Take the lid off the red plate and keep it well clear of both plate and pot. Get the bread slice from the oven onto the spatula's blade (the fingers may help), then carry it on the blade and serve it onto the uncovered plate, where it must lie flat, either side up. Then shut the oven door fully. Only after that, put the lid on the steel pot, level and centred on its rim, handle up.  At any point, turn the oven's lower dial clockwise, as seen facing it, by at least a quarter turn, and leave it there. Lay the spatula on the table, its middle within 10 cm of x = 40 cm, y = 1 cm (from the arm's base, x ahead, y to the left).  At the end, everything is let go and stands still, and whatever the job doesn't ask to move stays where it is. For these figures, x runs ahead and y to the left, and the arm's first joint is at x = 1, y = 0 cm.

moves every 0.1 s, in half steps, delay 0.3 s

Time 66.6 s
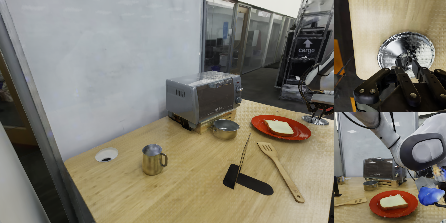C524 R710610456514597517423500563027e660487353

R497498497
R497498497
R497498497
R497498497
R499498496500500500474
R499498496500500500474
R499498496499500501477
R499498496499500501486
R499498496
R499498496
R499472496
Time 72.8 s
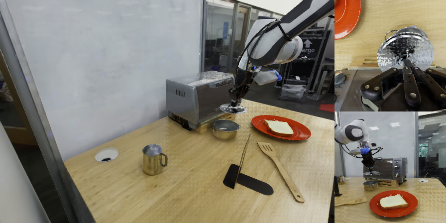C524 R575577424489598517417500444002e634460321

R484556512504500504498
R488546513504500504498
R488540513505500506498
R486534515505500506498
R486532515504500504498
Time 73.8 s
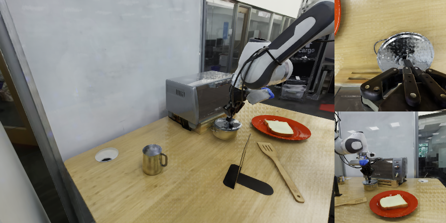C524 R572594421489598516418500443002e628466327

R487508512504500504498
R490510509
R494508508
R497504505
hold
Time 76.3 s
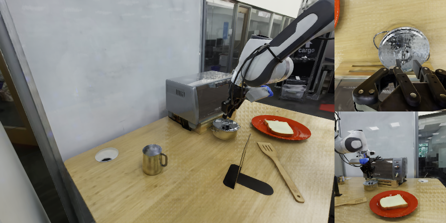C524 R570588423486597520417500444034e630464325

R532476461
R521496476
R515504487
R512504492
R509502495
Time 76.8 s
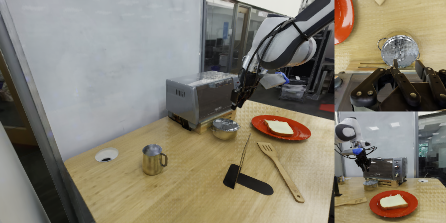C524 R575575415486597520417500444041e637455314

R507500496
R506498498
R504498499
R503496500
hold
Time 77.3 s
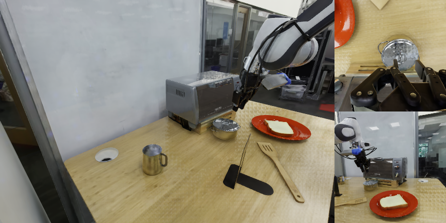C524 R577576414487597519417500444041e637455314

hold
hold
hold
hold
hold
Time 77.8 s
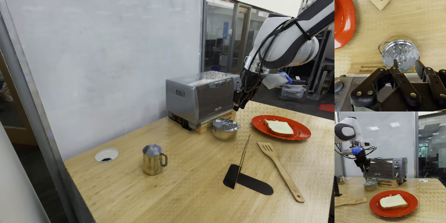C524 R577575413487597518417500444041e637455313

hold
hold
hold
hold
hold
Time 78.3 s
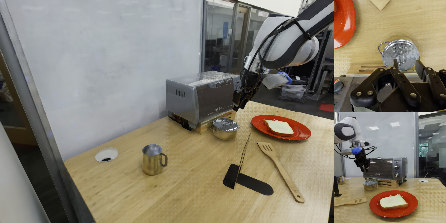C524 R577575413487597518417500444041e637455313

hold
hold
hold
hold
hold
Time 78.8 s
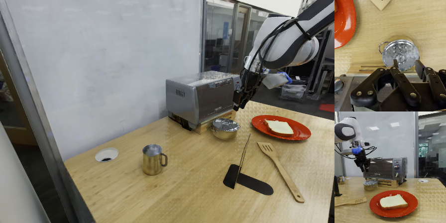C524 R577575413488597519417500444041e637455313

done
